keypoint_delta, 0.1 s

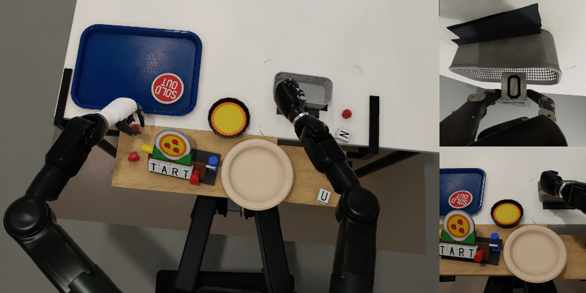R 227 1147 439, 45 59 68, -88 13 47, 32, tips 0 98 183, 1 145 181, -8 100 123, -30 101 120, -51 110 120. L -233 1097 296, 46 83 -32, 17 27 95, 20, tips 12 112 183, 12 147 184, 14 106 127, 37 110 123, 59 116 121. Camera 1233, 0 98 22, 100 0 0

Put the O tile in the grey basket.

R501505502486502508512498494t500500500i500500500r500500500 L500500500501502505499499494t500500500i500499500r500500500
